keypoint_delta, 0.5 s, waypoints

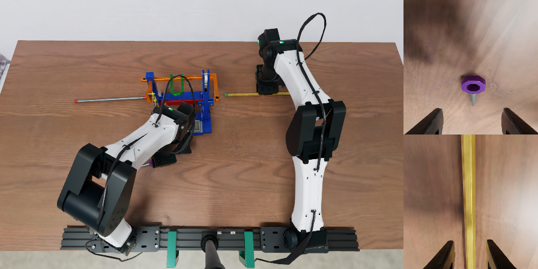R 231 746 447, 7 99 13, 3 12 -99, 26. L -142 744 187, -38 92 -10, 31 2 -95, 47. Camera 796, 1 94 34, 100 -1 0

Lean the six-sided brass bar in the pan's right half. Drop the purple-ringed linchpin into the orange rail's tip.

R500501499500501495500500504 L498506498494497501498498493
